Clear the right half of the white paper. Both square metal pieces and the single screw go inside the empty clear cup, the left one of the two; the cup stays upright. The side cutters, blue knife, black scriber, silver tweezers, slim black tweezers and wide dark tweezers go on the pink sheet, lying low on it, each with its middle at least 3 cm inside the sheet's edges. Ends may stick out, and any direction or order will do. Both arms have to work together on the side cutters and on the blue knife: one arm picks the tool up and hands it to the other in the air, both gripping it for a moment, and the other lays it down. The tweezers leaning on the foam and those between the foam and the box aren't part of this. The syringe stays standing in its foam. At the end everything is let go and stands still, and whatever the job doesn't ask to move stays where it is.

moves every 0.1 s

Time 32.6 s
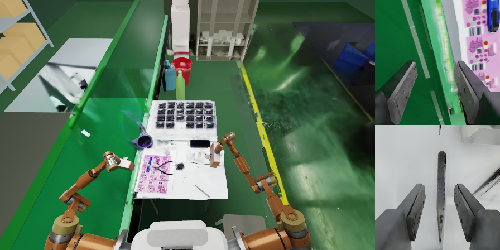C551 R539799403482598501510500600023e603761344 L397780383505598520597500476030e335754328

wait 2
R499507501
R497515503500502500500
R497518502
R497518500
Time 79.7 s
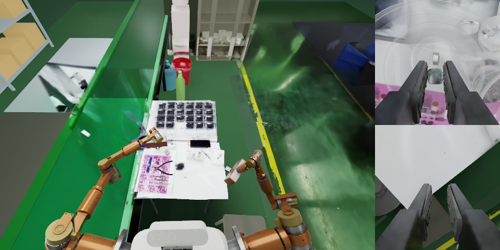C551 R564780367479596517564500577012e627770323 L441800434498599515599500511011e384730362

L501503500
hold
hold
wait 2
L500500500500500500514
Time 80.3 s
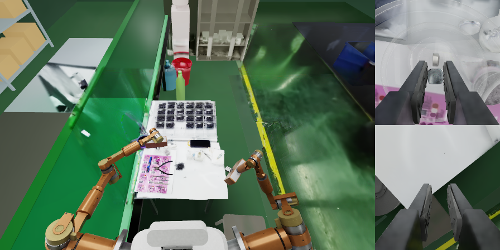C551 R564780367479596517564500577012e627770323 L441801434498599515599500511015e385730362

L500500500500500500506
hold
hold
hold
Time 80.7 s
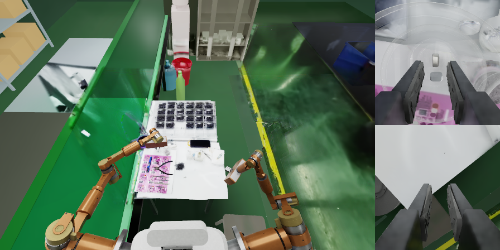C551 R564780367479596517564500577012e627770323 L441801434498599515599500511017e385730362

hold
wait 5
L500492498
L500484497
L501466495
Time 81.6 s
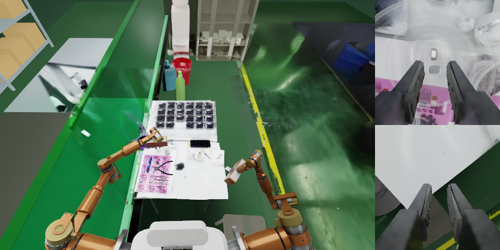C551 R564780367479596517564500577012e627770323 L442796433498599515600501510017e384728362

L501451492
L515461478499501500500
L529475463498502500500
L538491454497504500500e517514494
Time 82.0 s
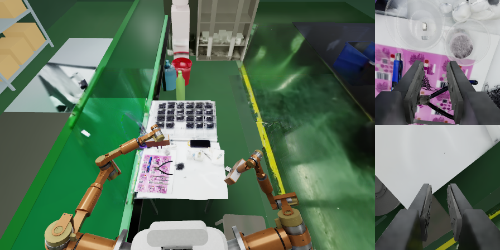C551 R564780367479596517564500577012e627770323 L449782422498599514600501508017e384725364

L541501453497504499500e523519491
L543505450496504499500
L543504450496504500500
L543504450497504500500
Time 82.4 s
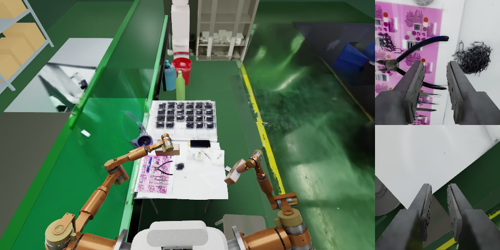C551 R564780367479596517564500577012e627770323 L468783402500600509600500503017e395731361

L543504450497504500500
L542504450496504500500
L543504450496504500500e536510486
L542506452497504500500e536509485
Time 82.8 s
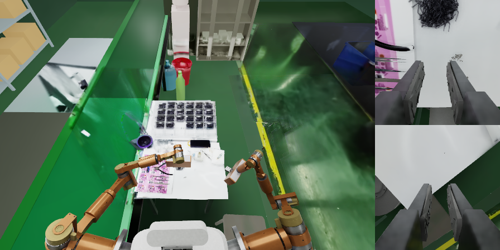C551 R564780367479596517564500577012e627770323 L486784381500600503600500497017e408735356

L542508452497504500500
L534524462497503500500
L526538472
L514533485e508505493
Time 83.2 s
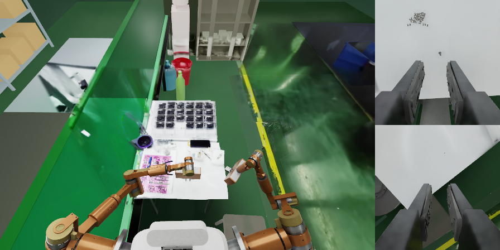C551 R564780367479596517564500577012e627770323 L500795367500600500600500493017e419740350

L506523494e501498501
L501510500
hold
hold
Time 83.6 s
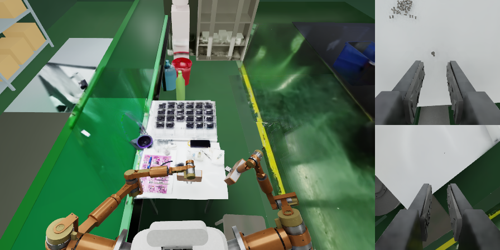C551 R564780367479596517564500577012e627770323 L501799366500600500600500493017e419739350

hold
L499508501500501500500
L498515502500503500500
L498517501
L499518500e498498502
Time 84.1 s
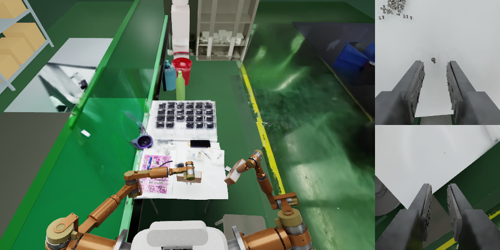C551 R564780367479596517564500577012e627770323 L501805366501600500600499490017e418741349

L500512500e498493505
L499505501
L499503500
L500503500
